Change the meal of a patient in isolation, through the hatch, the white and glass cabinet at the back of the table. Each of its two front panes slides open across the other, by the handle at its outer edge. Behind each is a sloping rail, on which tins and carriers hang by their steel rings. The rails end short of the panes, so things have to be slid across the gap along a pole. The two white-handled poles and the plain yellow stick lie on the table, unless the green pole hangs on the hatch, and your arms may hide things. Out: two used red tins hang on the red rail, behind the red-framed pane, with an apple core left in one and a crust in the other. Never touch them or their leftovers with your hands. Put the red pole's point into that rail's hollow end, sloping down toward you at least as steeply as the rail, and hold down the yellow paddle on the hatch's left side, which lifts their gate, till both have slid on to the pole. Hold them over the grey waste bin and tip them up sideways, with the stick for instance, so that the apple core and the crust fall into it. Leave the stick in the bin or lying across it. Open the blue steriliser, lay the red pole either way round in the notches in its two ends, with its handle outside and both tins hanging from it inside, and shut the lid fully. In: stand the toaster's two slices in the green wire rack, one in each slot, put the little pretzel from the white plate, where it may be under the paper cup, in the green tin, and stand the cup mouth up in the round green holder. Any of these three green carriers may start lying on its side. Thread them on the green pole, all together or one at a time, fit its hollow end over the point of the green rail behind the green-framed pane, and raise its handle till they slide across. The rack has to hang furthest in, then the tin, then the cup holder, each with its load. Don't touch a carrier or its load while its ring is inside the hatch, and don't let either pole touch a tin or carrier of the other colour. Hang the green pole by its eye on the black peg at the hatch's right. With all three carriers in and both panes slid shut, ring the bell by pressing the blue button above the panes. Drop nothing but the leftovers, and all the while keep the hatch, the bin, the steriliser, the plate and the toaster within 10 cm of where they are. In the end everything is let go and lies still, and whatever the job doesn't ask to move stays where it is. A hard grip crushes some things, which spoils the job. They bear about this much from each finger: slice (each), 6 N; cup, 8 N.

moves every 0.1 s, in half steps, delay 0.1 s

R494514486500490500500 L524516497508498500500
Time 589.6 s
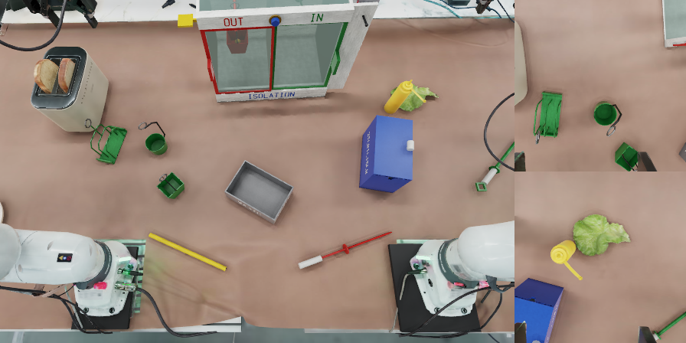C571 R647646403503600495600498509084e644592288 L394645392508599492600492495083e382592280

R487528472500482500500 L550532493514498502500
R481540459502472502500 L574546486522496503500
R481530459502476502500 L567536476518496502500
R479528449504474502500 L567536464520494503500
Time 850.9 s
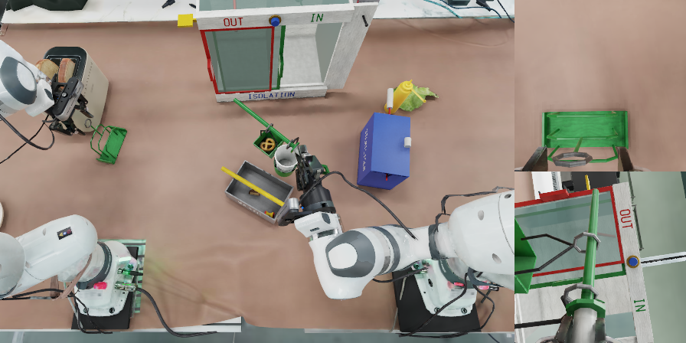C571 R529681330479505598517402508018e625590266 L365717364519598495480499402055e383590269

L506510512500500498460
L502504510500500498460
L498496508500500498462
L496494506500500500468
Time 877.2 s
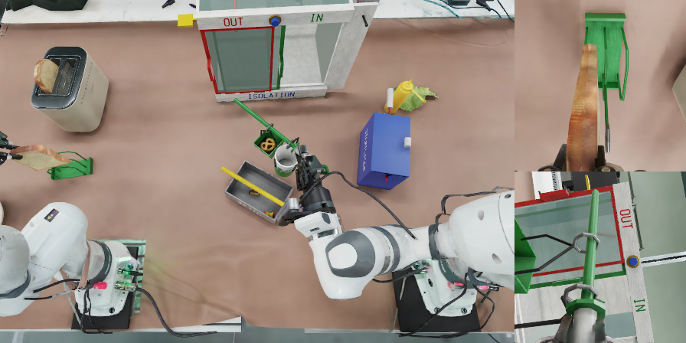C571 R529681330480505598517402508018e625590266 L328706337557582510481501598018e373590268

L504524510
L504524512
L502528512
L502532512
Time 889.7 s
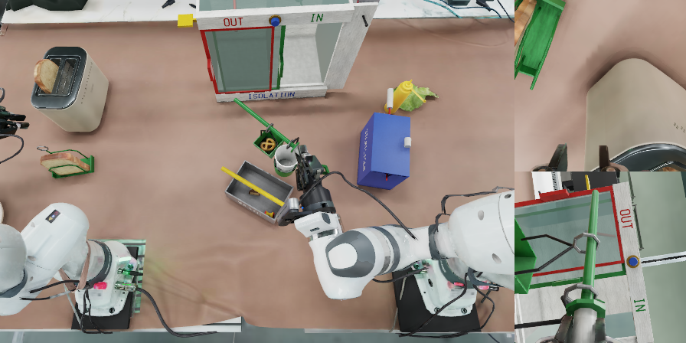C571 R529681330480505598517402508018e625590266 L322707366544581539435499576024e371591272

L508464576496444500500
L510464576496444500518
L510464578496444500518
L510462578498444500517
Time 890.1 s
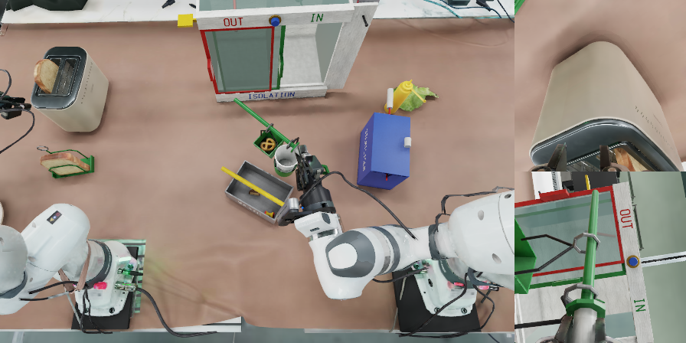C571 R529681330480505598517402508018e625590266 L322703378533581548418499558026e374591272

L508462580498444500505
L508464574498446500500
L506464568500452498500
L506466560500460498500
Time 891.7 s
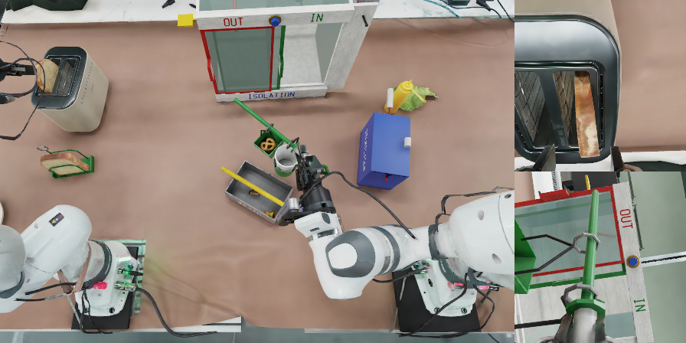C571 R529681330480505598517402508018e625590266 L323695402501582557400500502043e378591276

L500494518
L502494518
L500494516
L500498512
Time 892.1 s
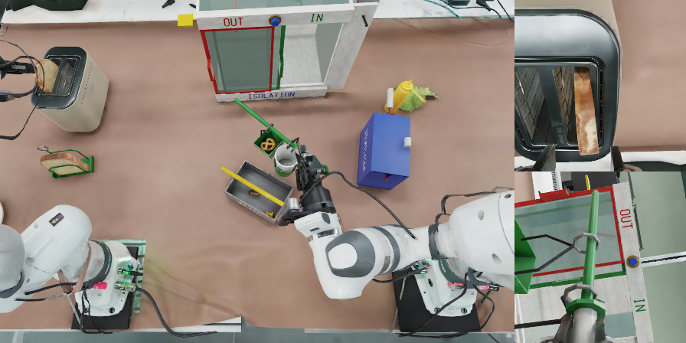C571 R529681330480505598517402508018e625590266 L323694403500582557400500501043e377591276

L498500506
hold
L496500498
L496500496
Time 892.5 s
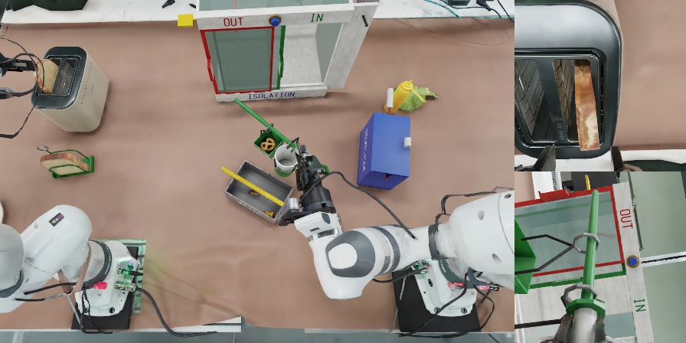C571 R529681330480505598517402508018e625590266 L323694405501582557400500501043e376591277

L498498496
hold
hold
hold
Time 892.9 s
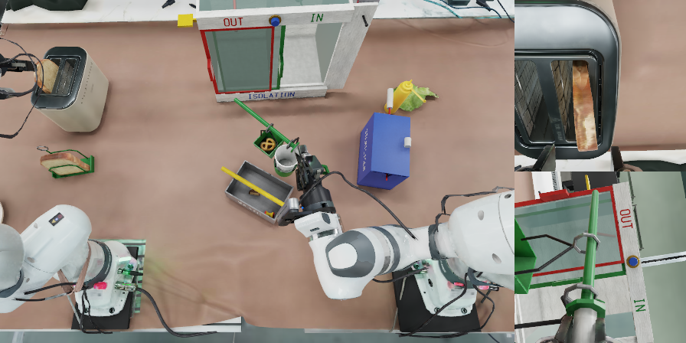C571 R529681330480505598517402508018e625590266 L323694404500582557400500501043e376591278

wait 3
L500526506
L502556514
L500576518
L499590520
L502584516
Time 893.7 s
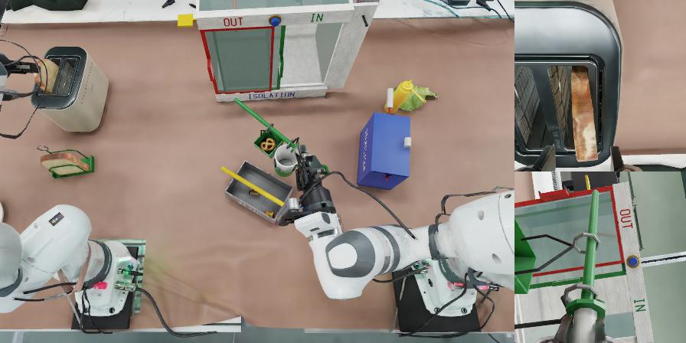C571 R529681330480505598517402508018e625590266 L323699405500583556400499500043e373592280

L502570514
L508542512504502498485
L510520512504502500485
L514506510504502500486
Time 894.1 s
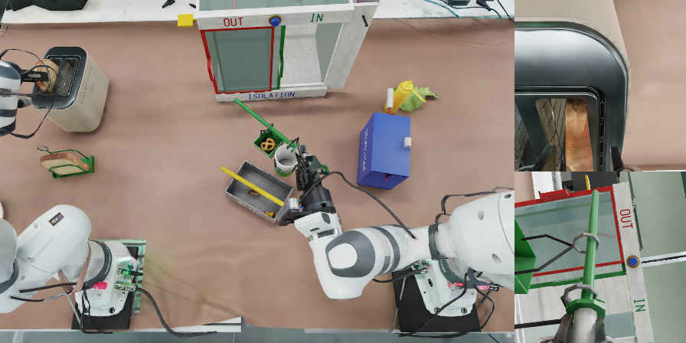C571 R529681330480505598517402508018e625590266 L323709406501583555400500501036e368594285

L514502508
L516502506
L516502504
L514502504
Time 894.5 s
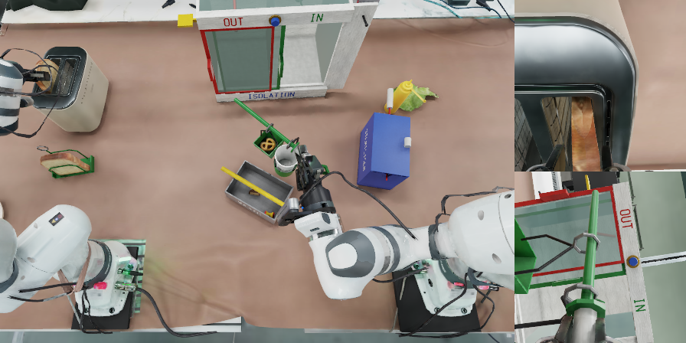C571 R529681330480505598517402508018e625590266 L324709407501583555400500501028e368594286

L510504502
L508504500504500500487
L506504500504500500487
L506504500504500500488
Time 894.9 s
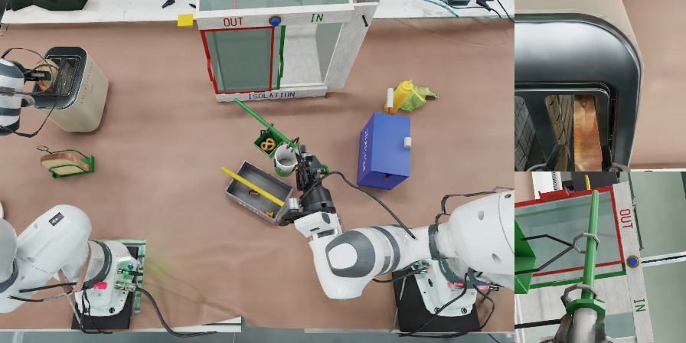C571 R529681330480505598517402508018e625590266 L325709407501583556400500501022e368594286

L506504500
hold
L500504498
L498504496
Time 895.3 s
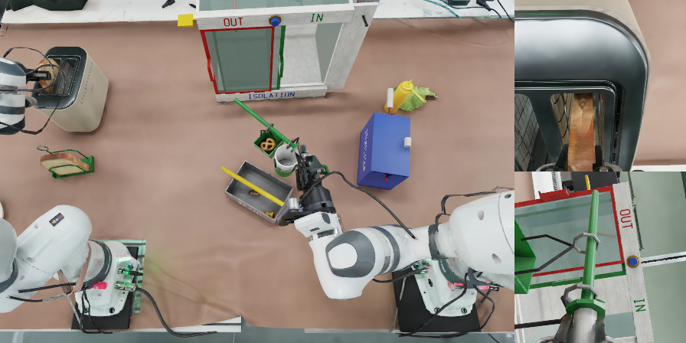C571 R529681330480505598517402508018e625590266 L326709408501582557400500502016e368594286

L498504496
L498504496
L498504498
L498492498
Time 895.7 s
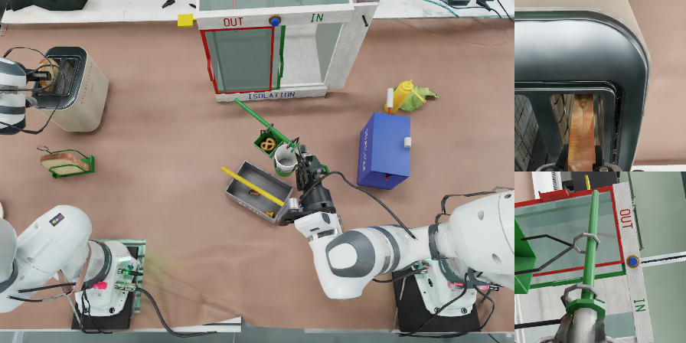C571 R529681330480505598517402508018e625590266 L326709407501582557400500501016e368594286

L498480498
L498464498
L500448498
L502420498
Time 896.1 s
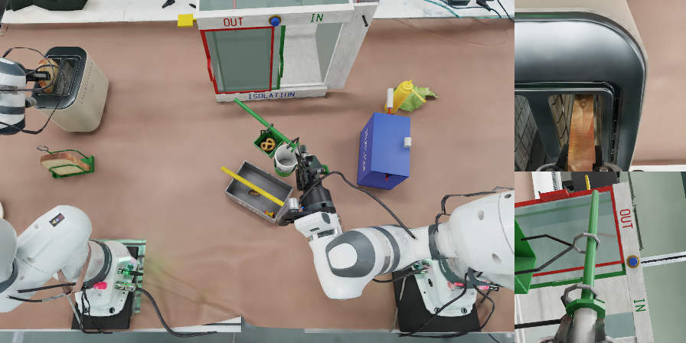C571 R529681330480505598517402508018e625590266 L325709407501582557400500501016e369594285

L504400498
L506386496
L506382492
L506384488
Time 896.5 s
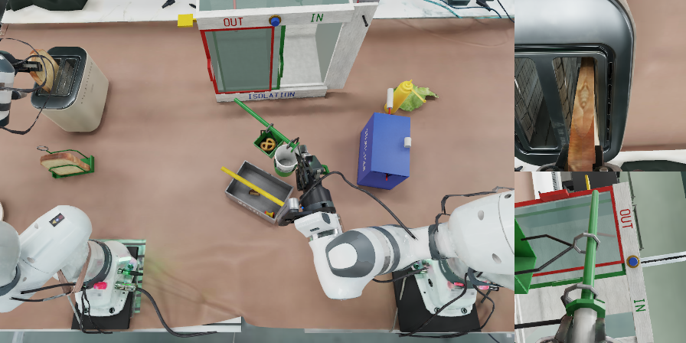C571 R529681330480505598517402508018e625590266 L325697409501581558400500502016e373592281

L502388484
L499410470494512500500
L493428454494522500500
L490456440494534502500
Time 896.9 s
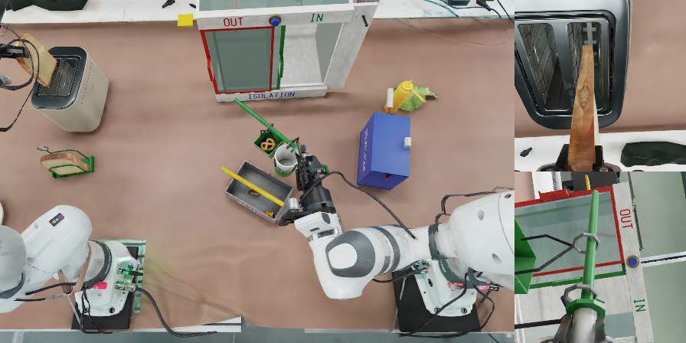C571 R529681330480505598517402508018e625590266 L326683408503580559400500505016e379591275

L486474434494540502500
L490484434496544502500
L496486438498546500500
L498484440498546498500
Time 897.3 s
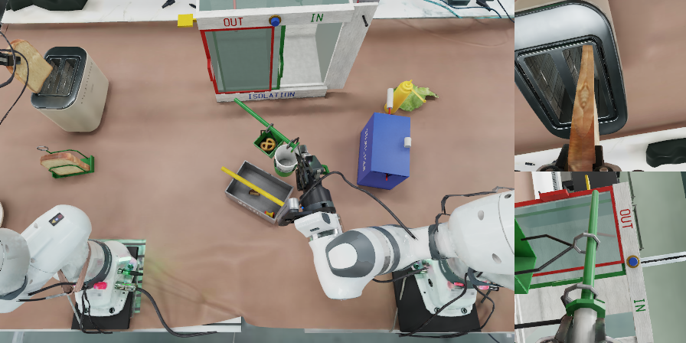C571 R529681330480505598517402508018e625590266 L324680400514582556403499525016e381590271

L500482440498546498500
L498480440500544498500
L496482438498544500500
L494486436498546500500
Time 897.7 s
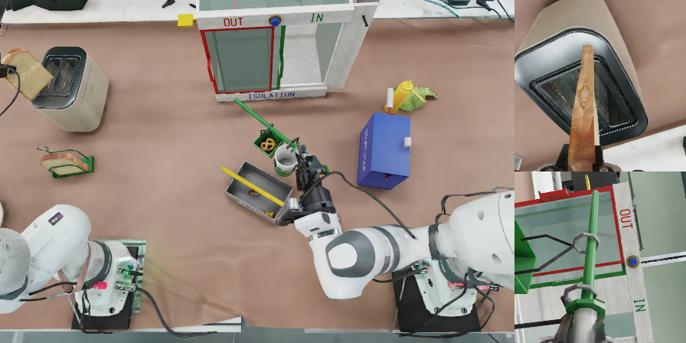C571 R529681330480505598517402508018e625590266 L324680392527581552412499547016e379590270

L494488434496546500500
L490492430494548502500
L486496430492548502500
L484500432490548502500
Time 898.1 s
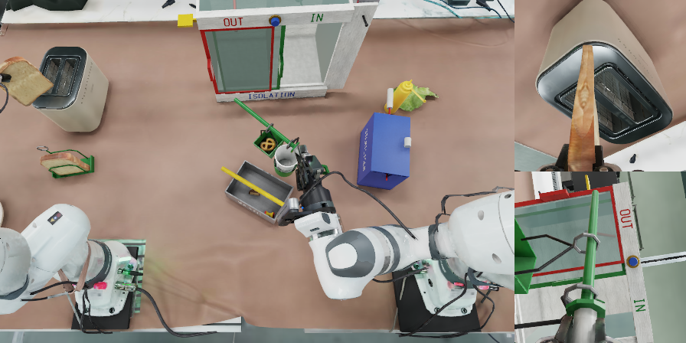C571 R529681330480505598517402508018e625590266 L324678384538580546425497566016e378590269

L482502433490548502500
L480504433490548502500
L478504431490548502500
L478504429490548502500
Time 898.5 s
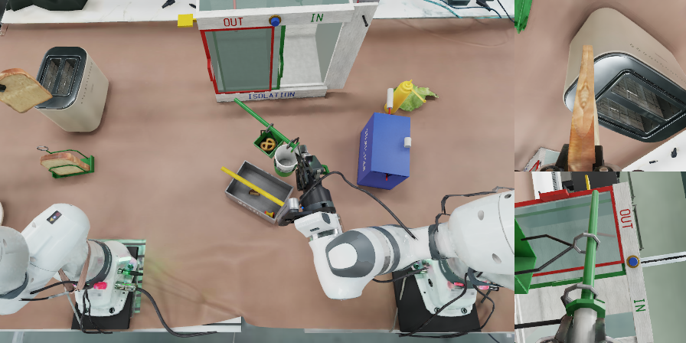C571 R529681330480505598517402508018e625590266 L324678376547580536443496582016e374590270

L478504427490548502500
L478506427490546502500
L478506425488546502500
L480532429488540502500
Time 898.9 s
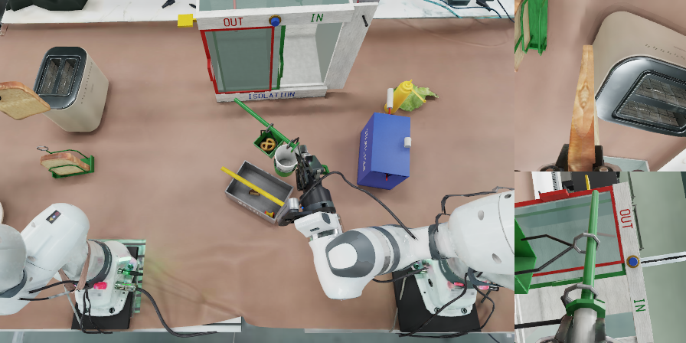C571 R529681330480505598517402508018e625590266 L323679368554581525464495593016e370591272

L482556431488534502500
L488580442488522502500
L493594448488512500500
L495580456488506502500
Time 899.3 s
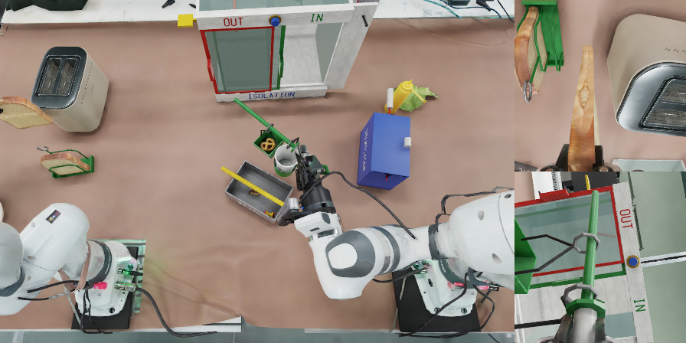C571 R529681330480505598517402508018e625590266 L322686362557581516479495598016e366592274

L497574450490504504500
L497560448490502504500
L497548448490502506500
L500536444490502506500
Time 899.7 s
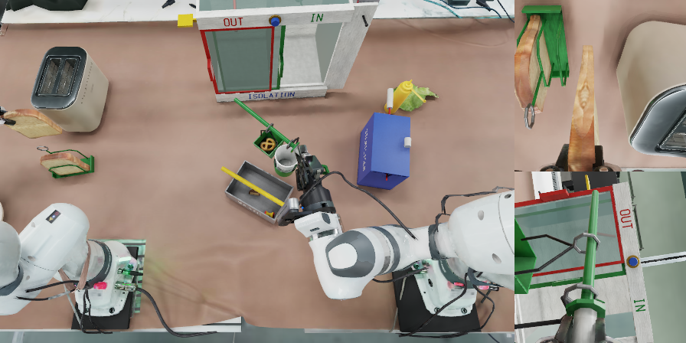C571 R529681330480505598517402508018e625590266 L323697360558580515480496598016e364593276

L500526442492502506500
L500518442492502506500
L497510446492502506500
L499504448492500506500
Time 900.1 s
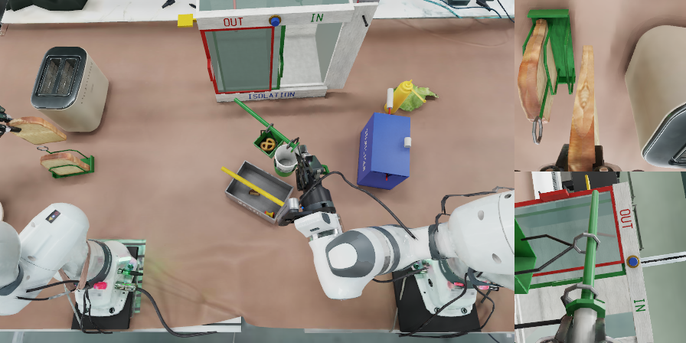C571 R529681330480505598517402508018e625590266 L324702357558580514481496598016e364593276

L499500448492500506500
L501500446492500506500
L501500446492500506500
L503502446492500506500
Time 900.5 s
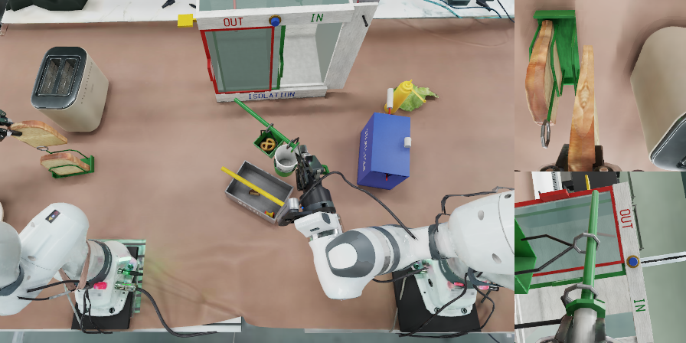C571 R529681330480505598517402508018e625590266 L325703354558580514481496598016e364592275

L501500450492502508500
L499498456492502508500
L497496460492502506500
L497494464490500506500
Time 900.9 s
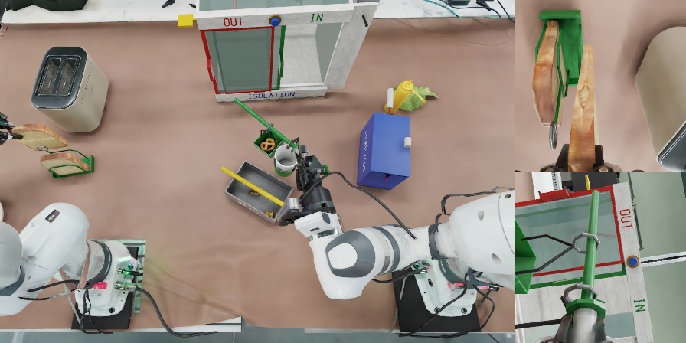C571 R529681330479505598517402508018e625590266 L325704352558580515481496598016e366592274

L497496464490500506500
L497496464490500506500
L497494468492500506500
L501494478494500504500
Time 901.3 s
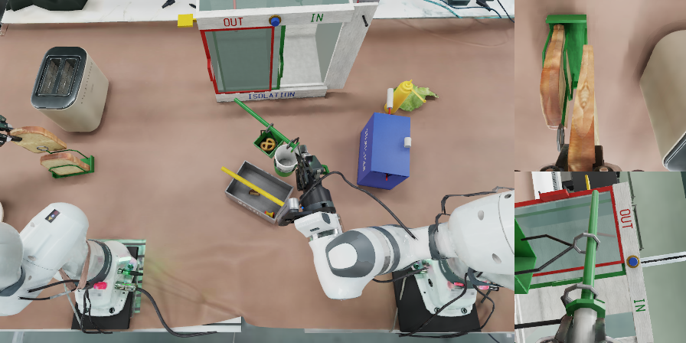C571 R529681330479505598517402508018e625590266 L324704350557581513481497598016e366592273

L504494488
L506496496
L506500502
L502502504
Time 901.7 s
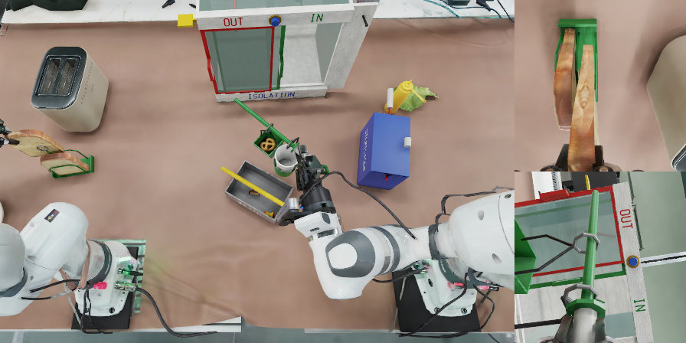C571 R529681330479505598517402508018e625590266 L325703347555582512481499598016e369591272

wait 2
L496502502
L498502502
L498502502
L498502504
L498502504
L498502504
L502504502
L506506502
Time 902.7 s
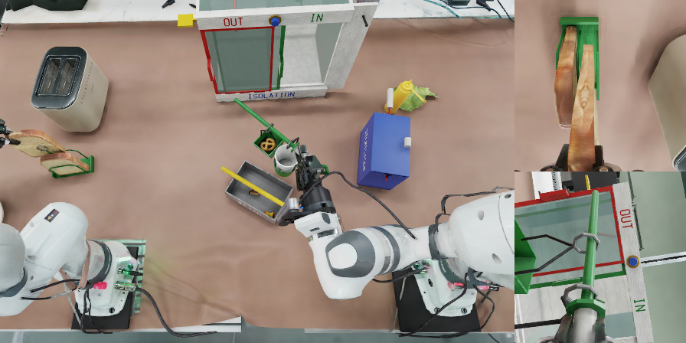C571 R529681330479505598517402508018e625590266 L325703347556582511481500598016e369591272

L510508500
L514510498
L518512496
L518514496
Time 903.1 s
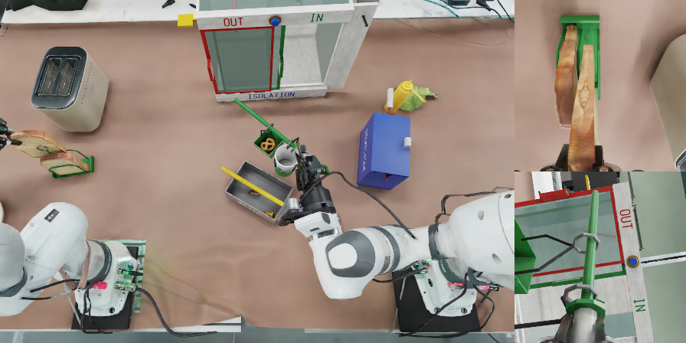C571 R529681330479505598517402508018e625590266 L326704347556582510482500598016e368591272

L514520498
L510524500
L506520504
L504522504
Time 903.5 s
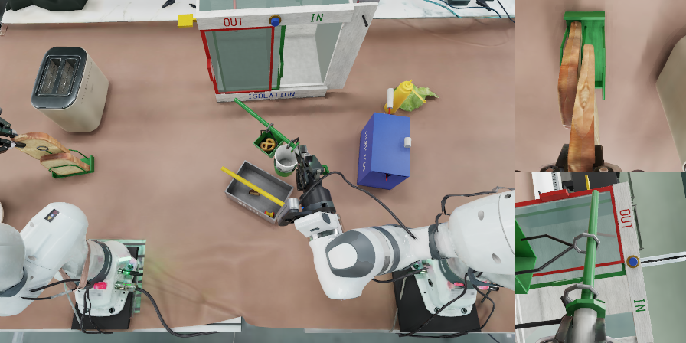C571 R529681330479505598517402508018e625590266 L328706346557582509482501598016e368591272

L502522506
L502522506
L502524506
L504526506
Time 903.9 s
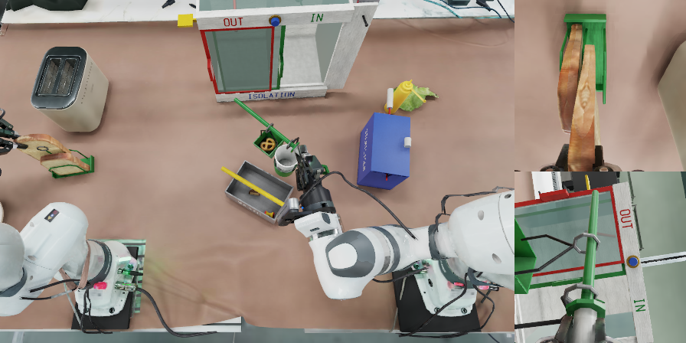C571 R529681330479505598517402508018e625590266 L328708346557582509481502598016e368591273

L504526506
L504520506
L504514506
L502508508506502502500
